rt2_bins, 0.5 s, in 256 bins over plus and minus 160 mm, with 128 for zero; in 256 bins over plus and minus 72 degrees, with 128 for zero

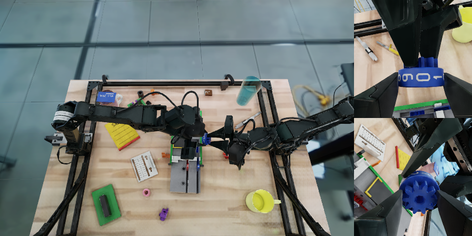R -27 -112 237, 17 92 -36, 52 22 82, 34. L -22 -85 231, -5 -78 -62, -98 15 -11, 43. Camera -262 10 937, 42 0 -91, 0 -100 -1

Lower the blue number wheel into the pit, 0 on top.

0 128 128 128 128 128 128 108 128 128 128 128 128 128 255
